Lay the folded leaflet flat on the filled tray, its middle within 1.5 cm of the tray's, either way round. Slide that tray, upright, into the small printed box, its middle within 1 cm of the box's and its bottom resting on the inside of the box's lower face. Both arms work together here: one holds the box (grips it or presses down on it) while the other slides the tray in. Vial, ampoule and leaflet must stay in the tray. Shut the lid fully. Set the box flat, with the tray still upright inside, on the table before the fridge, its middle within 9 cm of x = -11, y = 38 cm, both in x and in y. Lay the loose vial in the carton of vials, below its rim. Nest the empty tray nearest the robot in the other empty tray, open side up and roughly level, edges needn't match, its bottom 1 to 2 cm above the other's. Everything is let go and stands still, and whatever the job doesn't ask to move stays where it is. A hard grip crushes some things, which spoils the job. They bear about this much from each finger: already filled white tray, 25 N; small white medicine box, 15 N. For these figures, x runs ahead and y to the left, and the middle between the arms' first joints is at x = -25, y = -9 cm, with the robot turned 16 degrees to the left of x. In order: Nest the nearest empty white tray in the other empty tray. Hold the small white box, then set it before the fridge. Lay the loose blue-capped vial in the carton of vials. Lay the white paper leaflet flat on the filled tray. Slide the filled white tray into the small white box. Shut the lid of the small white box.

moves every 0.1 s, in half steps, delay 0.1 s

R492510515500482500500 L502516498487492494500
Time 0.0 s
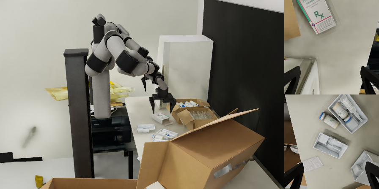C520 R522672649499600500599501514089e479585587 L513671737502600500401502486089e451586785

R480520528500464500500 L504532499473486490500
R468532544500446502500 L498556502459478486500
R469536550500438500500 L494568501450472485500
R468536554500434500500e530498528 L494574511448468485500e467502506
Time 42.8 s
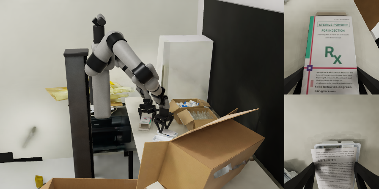C520 R526707666499600499563501578056e495602602 L502712711489567426401499513070e451619783

R504504503
R506500503
R506500503
R506500503
R504500503
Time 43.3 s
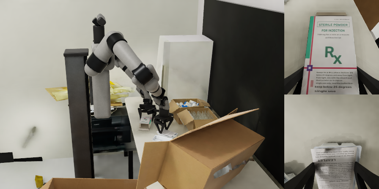C520 R526708667499600500563501578056e495603602 L502712711489567426401499513070e451619783

hold
hold
hold
R500500500500500500520
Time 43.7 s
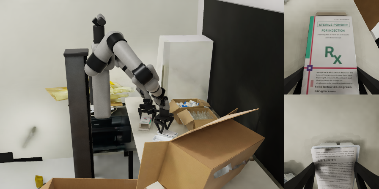C520 R526708667500600500563500578056e495603602 L502712711489567426401499513070e451619783

R500500500500500498520
R500500500500500500514
hold
R498510500
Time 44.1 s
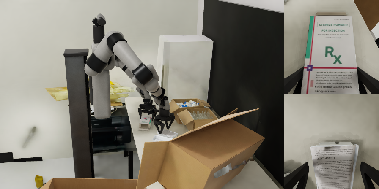C520 R526708667500600500563500578074e495603602 L502712711489567426401499513070e451619783

R500520502
R500524502
R501520506
R501510504502498498495
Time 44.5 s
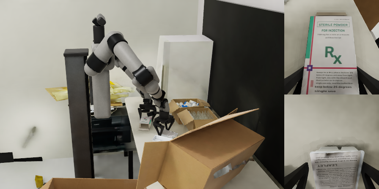C520 R526712667499600500563501578075e496605603 L502712711489567426401499513070e451619783

R501504504502498498495
R502500500500500498493
R502500500500500500493
R500500500500500500493
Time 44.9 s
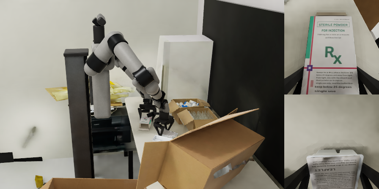C520 R526713667500600501562500578067e496606603 L502712711489567426401499513070e451619783

R502500498500500500493
R502500498500500500493
R502500500500500500495
R500500500500500500495
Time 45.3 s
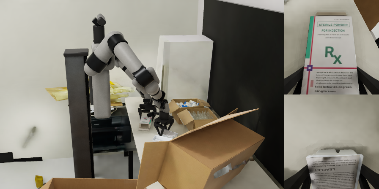C520 R526713667500600501562500578063e496606603 L502712711489567426401499513070e451619783

R500500498500500500506
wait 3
R495480505
R489462509
R475464509500476500500
R468476498498452500500
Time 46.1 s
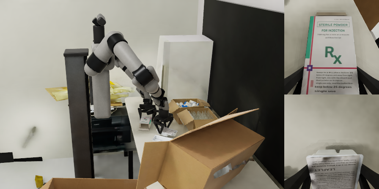C520 R525709670500600502560498580063e496604602 L502712711489567426401499513070e451619783

R457492490498440502500
R459494492500438500500
R464494495500436498500
R465496493500436498500
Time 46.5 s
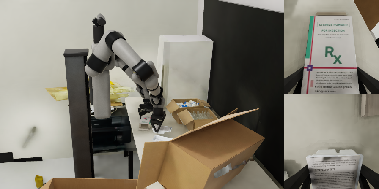C520 R517707669499600502521498598063e496598602 L502712711489567426401499513070e451619783

R467498491500436500500
R464498495500436500500
R464496497500436498500
R462498499500434498500
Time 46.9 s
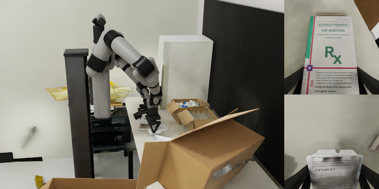C520 R509707667499600502475498597063e497595604 L502712711489567426401499513070e451619783

R464496499500434500500
R462496501500434500500
R462496499502436498500
R458496500502434500500
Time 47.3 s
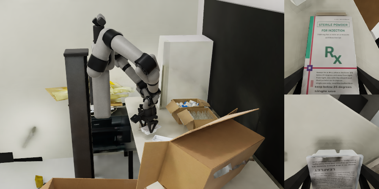C520 R501707666499600501429499571063e499593609 L502712711489567426401499513070e451619783

R463500507500438502500
R470504514500442502500
R481512522499456506500
R489520523495468507500
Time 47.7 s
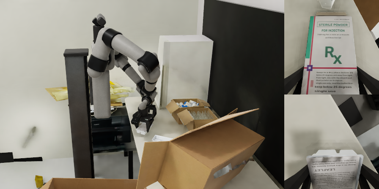C520 R495708668497600501409497541063e502592613 L502712711489567426401499513070e451619783

R498514516498482502500
R491504509500494502500
R496500501
R496500499
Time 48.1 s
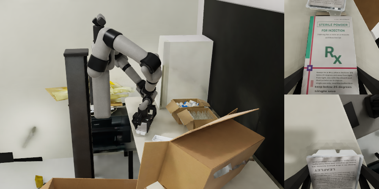C520 R495710670495600498405496531063e504595619 L502712711489567426401499513070e451619783

R494500499
R494500499
R496500499
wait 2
R490504497494500503500
R482508496487500504500
R489508505485498504500
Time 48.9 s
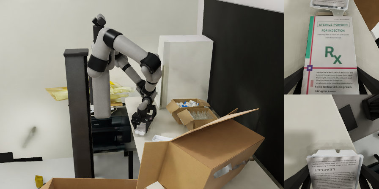C520 R492710669493600495405495531063e504595620 L502712711489567426401499513070e451619783

R502506512488498502500
R504504517492500503500
R504502517
R502502518502500498500
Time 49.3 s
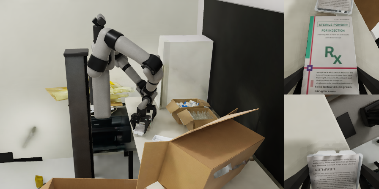C520 R491711671490599487405495531063e506598625 L502712711489567426401499513070e451619783

R498502518506500497500
R500500518505498495500
R503500521503498494500
R509500525499494496500
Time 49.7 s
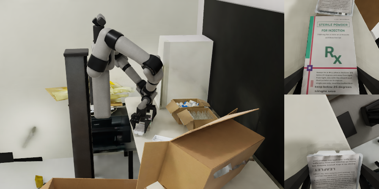C520 R491711671492599487405496531063e507599626 L502712711489567426401499513070e451619783

R514502532496490499500
R519502541500484498500
R524500548505482495500
R520498545509486493500 L497500495
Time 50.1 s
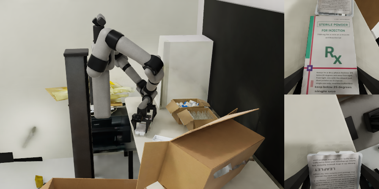C520 R493712672494598480403498522063e508600630 L502712712490567427401499513070e451619783

R514498548511492495500 L495502493
R512498548510494497500 L493502493
R511498550510494497500 L493502491
R511496552510496497500 L493502491
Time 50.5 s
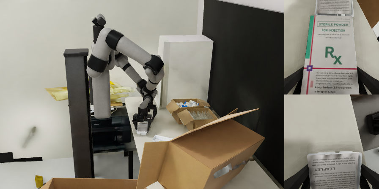C520 R495713673496598480401500516063e508601633 L503712713490568427401499513070e451619783

R509496552512496498500 L491502489
R509496556512498498500 L491502489
R508496558512500498500 L491502489
R508494562512500498500 L491502489
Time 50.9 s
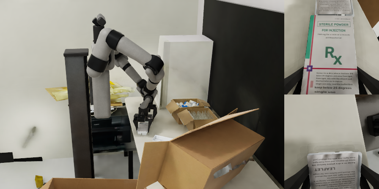C520 R496713674497598478401499514063e508601634 L503713713490568427401499513070e451619783

R508494560514502498500 L491502489
R506494559515502496500 L491502489
R506494557515502496500 L490502486
R506494557514502498500 L490502486
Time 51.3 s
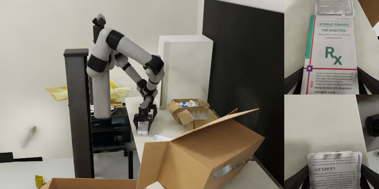C520 R496713674496597478401499513063e509601635 L503713714490568428401499513070e451619783

R506494557514502498500 L490502486
R506494557514502498500 L490502486
R506494557514502498500 L490502486
R507494555515502496500 L490502486
R505494539512500498500 L490502486
R501496522508500499500 L490502486
R503496523508500497500 L490502486
R501496510506500499500 L490502486
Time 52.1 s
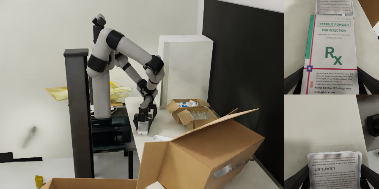C520 R496713674496598478401499513063e509601635 L503713714490568428401499513070e451619783

R498498500502500498500 L490502486
R497500494 L490502486
R499500492500500500500 L490502486
R499498492500504500500 L490502486
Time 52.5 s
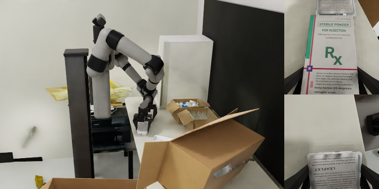C520 R495713674496598480401499514063e508601634 L503713713490568428401499513070e451619783

R499498490500508500500 L489502488
R497500490500510498500 L491502491
R503500492500506498500 L493502493
R497500495500508498500 L492502497
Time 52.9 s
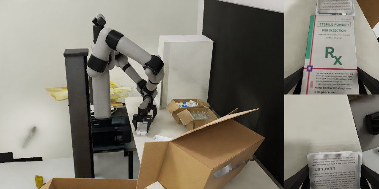C520 R494713672495598479402499518063e508601632 L503712712490568427401499513070e452619783

R495500495500514498500 L494502497
R492498497500516498500 L496502497
R498500498500510498500 L496502499
hold
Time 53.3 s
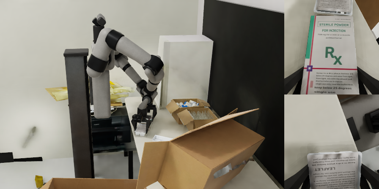C520 R493713671494598479403500526063e508600630 L502712712490567427401499513070e451619783

hold
hold
hold
hold
hold
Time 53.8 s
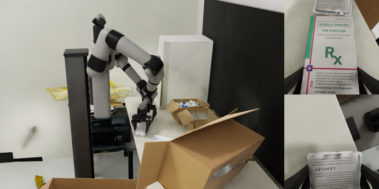C520 R493713671494598479404500527063e508600630 L502712712489567426401499514070e451619783

hold
R500496500495500503500
R500494498489500505500
R504494499486500502500
R505496505488498502500
R505496507492498501500
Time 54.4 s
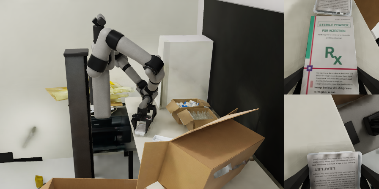C520 R493712671491596473404499528063e508601633 L502712711489567426401499514070e451619783

R505500509
R503500506
R503500505
R503500505
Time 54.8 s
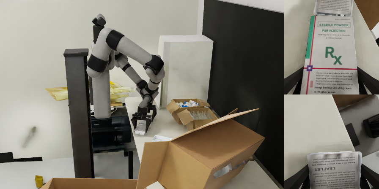C520 R493711672491595471404500527063e509601636 L502712711489567426401499514070e451619783

R505500505
R504500503
R504500503
hold
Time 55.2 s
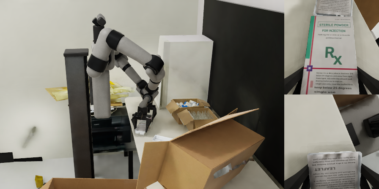C520 R493711672492595471404500527063e509601636 L502712711489567426401499514070e451619783

hold
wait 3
R501500504498500502500
R503498506
R503498510
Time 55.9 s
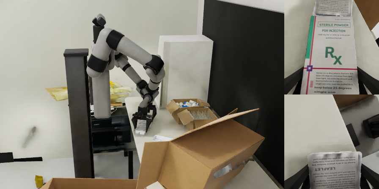C520 R493711672491595469404499527063e509601637 L502713711489567426401499514070e451619783

R504498513500498500500
R504500513
R504500515502496498500
R506502519
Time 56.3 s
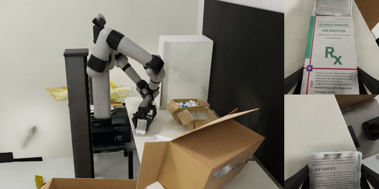C520 R493711672491594467403499526063e509602639 L502713711489567426401499514070e451619783

R507502523504496499500
R507502523504496499500
R500500500500500500500
R500500500
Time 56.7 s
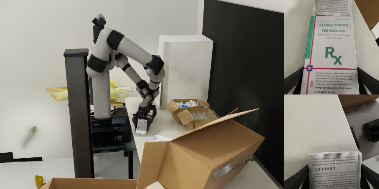C520 R494711672491594466403499523063e509602639 L502713712489567426401499514070e451619783

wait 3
R500500502502500500500
R498500500504500499500
hold
R500498500506500499500
hold
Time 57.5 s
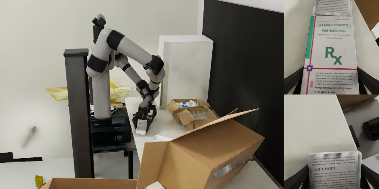C520 R494712672491594468403499524063e509602638 L502713712489567426401499514070e451619783

hold
hold
hold
hold
hold
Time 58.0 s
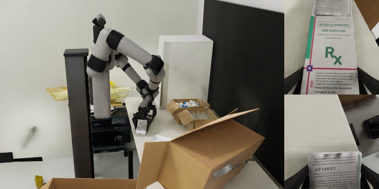C520 R494711673492595470403499524063e509602637 L502713712489567426401499514070e451619783

hold
R498500500499500504500
R498502502499500508500
R499502506497500506500
R503502506
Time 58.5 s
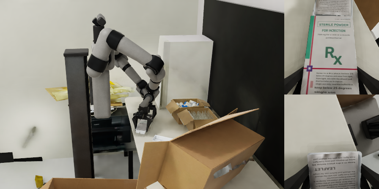C520 R494711673489595470403497524063e509602638 L502712712489567426401499513070e451619783

R500502512500498502500
R503502510
R503504508498498502500
R503502508498496500500
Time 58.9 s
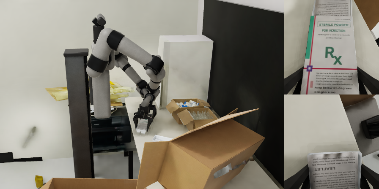C520 R495711675489594469403496523063e509602640 L502713712489567426401499513070e451619783

R501502510
R503502510498496500500
R503504508
R503504510
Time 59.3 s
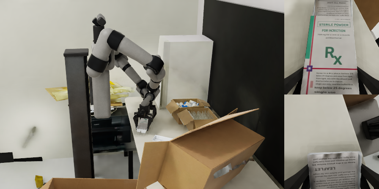C520 R495711677490594468402497520063e509603642 L502713712489567426401499513070e451619783

R503504508500498500500
R505502509
R503502510500496500500
R503504510
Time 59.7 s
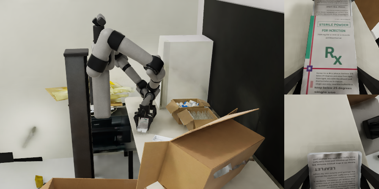C520 R496711678491594468402497519063e509604643 L502713712489567426401499513070e451619783

R501504510
R503502510
R503502510
R501502510498498502500
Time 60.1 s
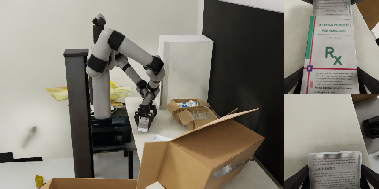C520 R496711680492594468402498518063e509604645 L502713712489567426401499513070e451619783

R499502508
R499502508
R501504510
R501504510
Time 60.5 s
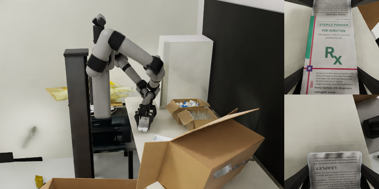C520 R497711682492594467401497517063e509605647 L502713712489567426401499513070e451619783

R499502508e500494512
R497502504e499494508
hold
hold
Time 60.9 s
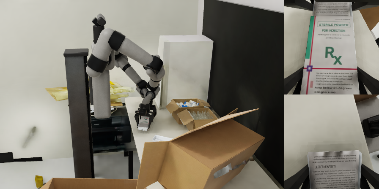C520 R497711684491594467401497517063e509605649 L502713712489567426401499513070e451619783

hold
R500502498
R503502496
R503502496500500500514
R502500498500500498511
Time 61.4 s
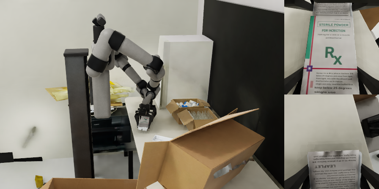C520 R497711684491594467402496517064e509604648 L502713712489567426401499513070e451619783

R500502482517498494506
R498502467535498493500
R498502437543502492500
R502502428548502488500
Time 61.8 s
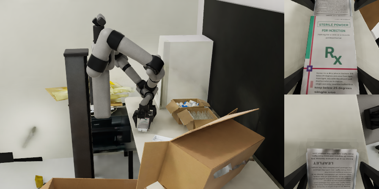C520 R496712682495599485401497514073e508601637 L502713712489567426401499513070e451619783

R496498439542502490500
R499496451535502493500
R501496480531500494495
R501498490527502496495
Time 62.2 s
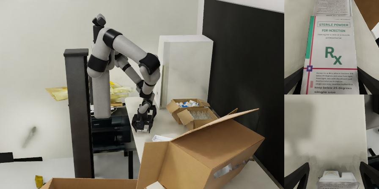C520 R496712672502599515401500514072e502595615 L502713712489567426401499513070e451619783

R499498496529502496493
R497498495531500496493
R493502491531500496493e481494475
R495504493531500496493e486498482
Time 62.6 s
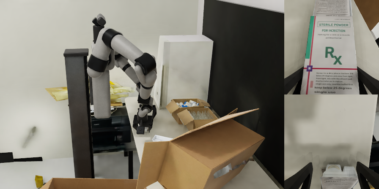C520 R496711673506593537401500514062e498593608 L502713712489567426401499513070e451619783

R501502490531500494493
R505500495531502494493
R501504510518502498493
R498506526504500501493
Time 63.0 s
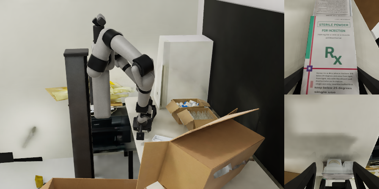C520 R497711672509582556401501515051e496594605 L502713712489567426401499513070e451619783

R506500547502498500493
R511498554502500498493e523506535
R507500551500500500493e525506538
R505500549500498498493
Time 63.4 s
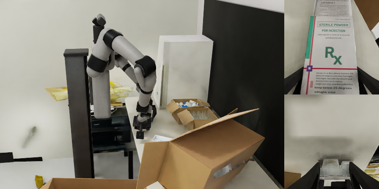C520 R497712681508582557401499515040e498596609 L502713712489567426401499513070e451619783

R510500546500500498493
R511498552500500498493
R503498549502500500493
R500500544502500500493
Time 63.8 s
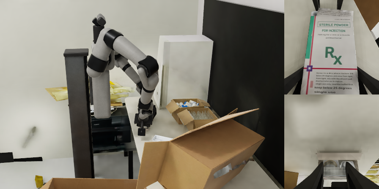C520 R500712688509582556401501515030e501598614 L502713712489567426401499513070e451619783

R496500528502500502493e509504521
R491498519502498502493e506500515
R490494497504498501495
R487492480506498501500
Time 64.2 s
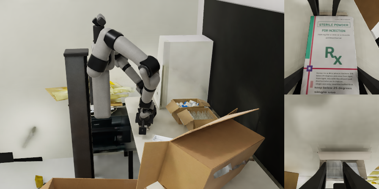C520 R501712691510582556401502516021e502598616 L502713712489567426401499514070e451619783

R482488453508498501500
R475488430508498501500
R486494438
R499494460502502498500
